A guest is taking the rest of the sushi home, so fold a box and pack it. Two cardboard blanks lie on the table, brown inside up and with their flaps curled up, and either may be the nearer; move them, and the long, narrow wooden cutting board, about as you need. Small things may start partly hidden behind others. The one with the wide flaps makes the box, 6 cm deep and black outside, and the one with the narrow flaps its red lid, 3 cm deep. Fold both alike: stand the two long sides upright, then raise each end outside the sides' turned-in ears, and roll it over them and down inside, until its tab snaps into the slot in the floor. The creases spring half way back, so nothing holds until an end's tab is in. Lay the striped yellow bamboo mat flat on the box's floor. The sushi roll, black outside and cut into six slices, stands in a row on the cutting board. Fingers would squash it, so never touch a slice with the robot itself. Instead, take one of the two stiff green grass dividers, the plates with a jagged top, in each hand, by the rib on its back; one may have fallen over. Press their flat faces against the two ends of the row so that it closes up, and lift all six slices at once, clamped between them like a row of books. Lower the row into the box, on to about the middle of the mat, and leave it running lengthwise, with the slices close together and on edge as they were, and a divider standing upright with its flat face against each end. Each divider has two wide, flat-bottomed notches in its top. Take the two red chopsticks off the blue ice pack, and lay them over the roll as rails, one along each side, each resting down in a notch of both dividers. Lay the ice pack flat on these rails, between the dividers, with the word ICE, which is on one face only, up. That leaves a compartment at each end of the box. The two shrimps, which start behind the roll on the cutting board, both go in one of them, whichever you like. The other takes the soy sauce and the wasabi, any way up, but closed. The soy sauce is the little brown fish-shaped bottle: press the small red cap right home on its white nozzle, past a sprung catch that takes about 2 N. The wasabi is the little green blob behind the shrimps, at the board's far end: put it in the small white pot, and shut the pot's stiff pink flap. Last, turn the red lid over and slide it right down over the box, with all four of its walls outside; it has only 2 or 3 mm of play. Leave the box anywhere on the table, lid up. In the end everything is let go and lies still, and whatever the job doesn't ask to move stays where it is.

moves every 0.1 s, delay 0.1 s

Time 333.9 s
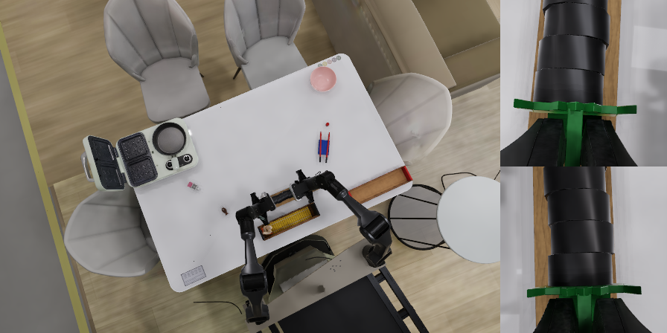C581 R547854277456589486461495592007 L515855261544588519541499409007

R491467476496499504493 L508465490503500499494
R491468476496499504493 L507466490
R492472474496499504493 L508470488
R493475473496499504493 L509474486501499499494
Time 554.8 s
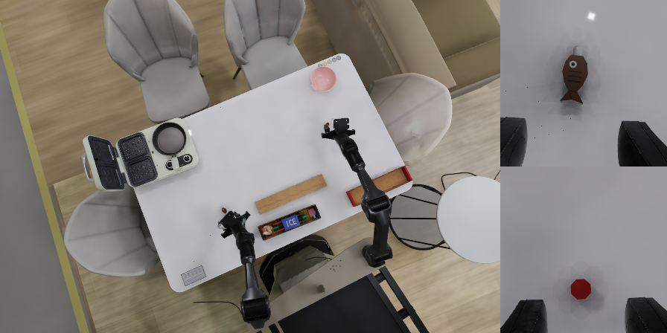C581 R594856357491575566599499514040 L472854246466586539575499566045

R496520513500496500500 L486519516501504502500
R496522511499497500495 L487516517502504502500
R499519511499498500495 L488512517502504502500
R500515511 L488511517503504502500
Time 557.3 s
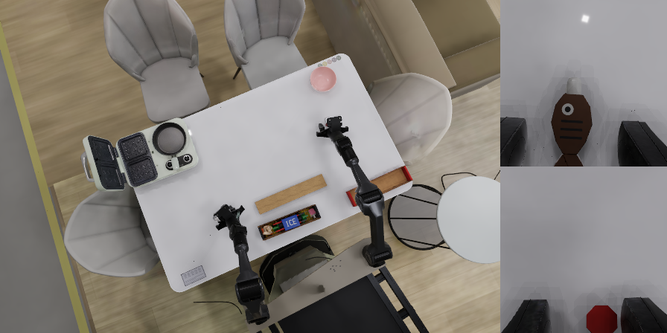C581 R590870362487575565598499520036 L465869254468585542579499561045

R503501502
R502501502
R502501502
R503501502
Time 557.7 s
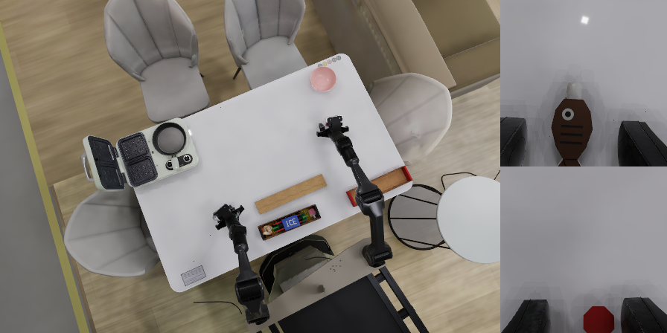C581 R590870363487575565598499520036 L465869254468585542579499561045

R503501501
R502501501
R503501501
R503501501
R503501501
R502501501
R504501502 L500500500500500500491
R505501502500502501500 L500500500500500500491
R506502502 L500500500500500500489
R507502502 L500500499500500500493
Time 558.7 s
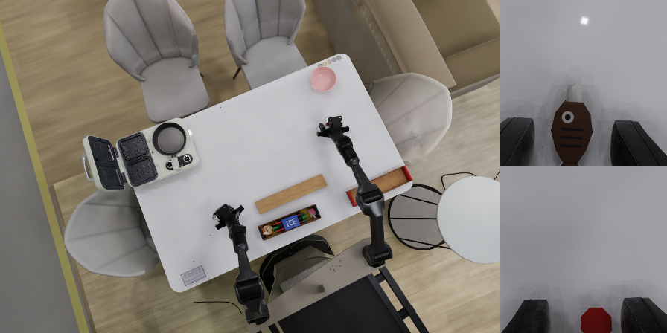C581 R591870363487575565598499520036 L465869254468585543579499561037

R505502501
R504503500
R503503500
R502502500
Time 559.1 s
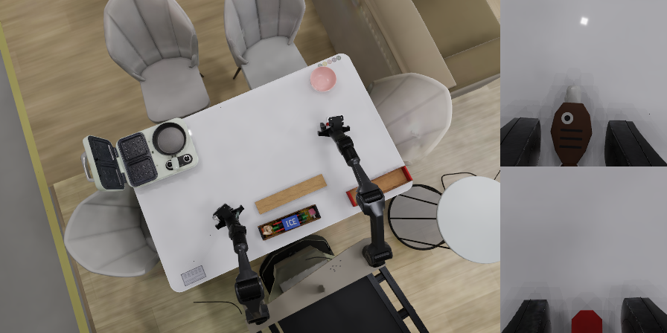C581 R592870363488574566598499520036 L464869254468585543579499561031

R502502500
R502502500
R502502500
R502502500
R502502500
R501502500
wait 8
R500501499500500500495 L500500500499500500495
R501501499500500500495 L501500500499500500495
R500501499500500500491 L500500500499500500491
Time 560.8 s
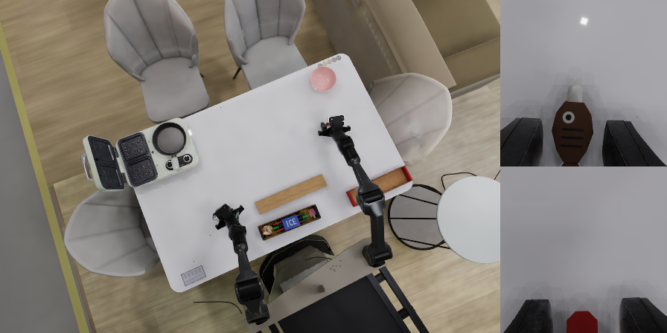C581 R592870364488574566598499519033 L464869254468585543579499561028

R499501499500500499491 L500500500500500500491
R499501499500500499491 L501500500500500500491
R499501499500500499491 L501500501500499500491
R498501498500499499491 L501500501500499500495
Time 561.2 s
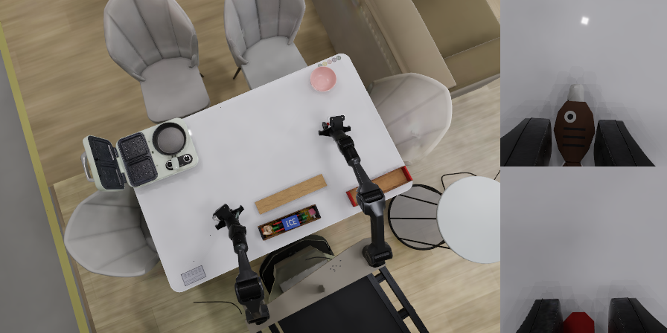C581 R593870364488574566598500518021 L464869254468585543579500561020

R498501498500499499491 L501500501500500500495
R498501498500499499492 L501500501500500500495
R498501498500499499495 L501500501500500500505
R498501498500499499495
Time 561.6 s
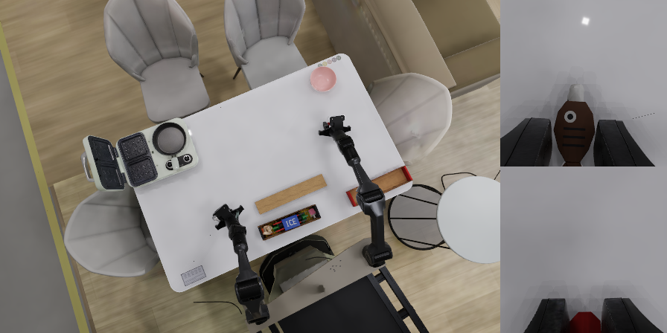C581 R593870364488574566598500518015 L464869254468585542579499562020

R498501498500499499505
R498501498
R498501498
R498501498
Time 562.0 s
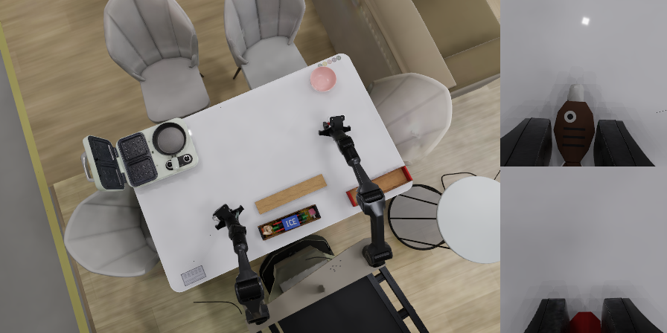C581 R593870364488574566598500518015 L464869254468585542579499562020

R499501498
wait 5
R500495499 L500493500
R500488499 L500487500
R500483499 L500482501
R500477499 L500476503
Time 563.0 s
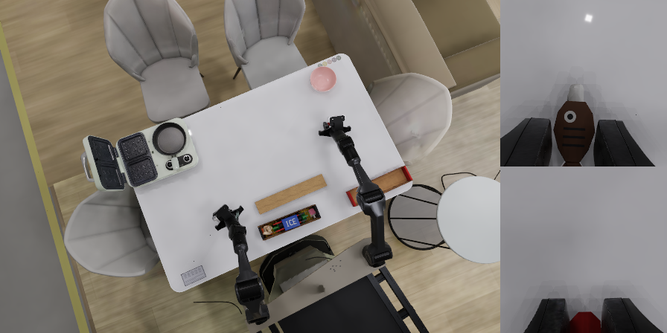C581 R593870363489575565598499518015 L464869252467586540579501562020

R496460496500499502500 L506461506504504500500
R491444492500498503500 L512448507506508500500
R487434487499498505500 L517442506507510499500
R485432484499497505500 L520441506507512499500
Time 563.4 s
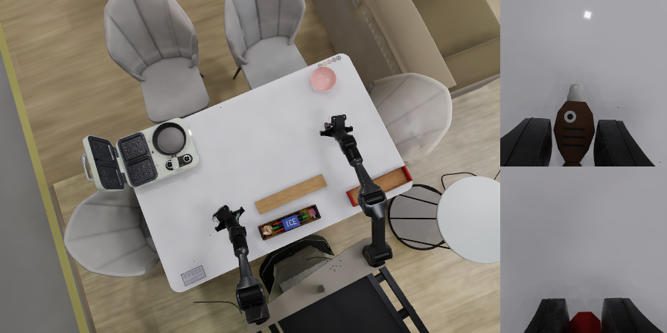C581 R593862361489577562598500518015 L466859252469586541580500559020

R480448476496496507500 L522454507507513499500
R476464469493495509500 L523465507508514499500
R474476468492495510500 L522474508508513499500
R473486465491495511500 L522482507508514499500
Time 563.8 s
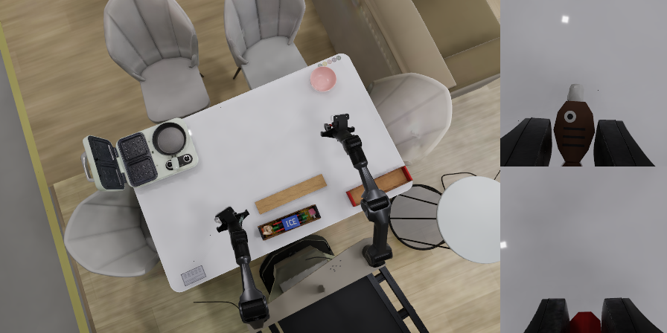C581 R589847355483579559598507520015 L471848252476585547586497550020

R472490463490495511500 L524488507508514498500
R471491462490494511500 L524490508509515498500
R477492472492495509500 L518490510509511499500
R477492471492495509500 L517488510510511499500
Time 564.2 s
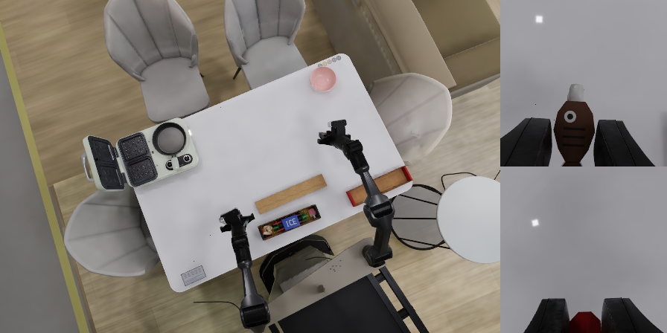C581 R580843342471582549595520522015 L479846251487585552593493535020

R475493467491495510500 L518488510511511499500
R471493461489494511500 L521487509511513499500
R475494470491495509500 L515488510510509499500
R475494469491495510500 L515488510510509499500
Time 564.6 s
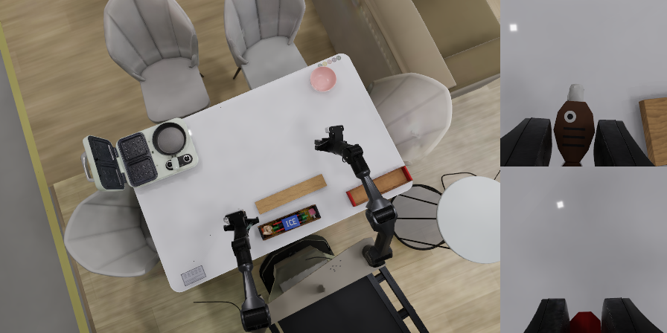C581 R575842334464583542593529523015 L484845251496583556597489523020

R474495465490494511500 L517489509510509499500
R471495459488494512500 L519489508511511499500
R475495468490494510500 L514489509509508499500
R474496467490494510500 L514489509509508499500
